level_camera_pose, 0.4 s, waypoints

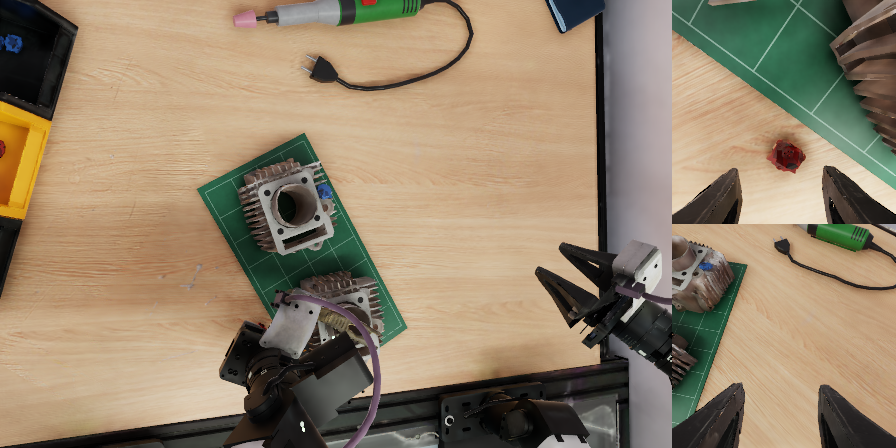R 460 494 -43, -49 64 59, 76 -1 65, 41. L 133 682 -147, 8 98 20, 91 1 -41, 42. Camera 714, 33 94 1, 94 -33 0
R615624239451564559576499565041 L533670213508598520591501459042

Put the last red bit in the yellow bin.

R615624239451564559576499565042 L534675214509598518591499459035
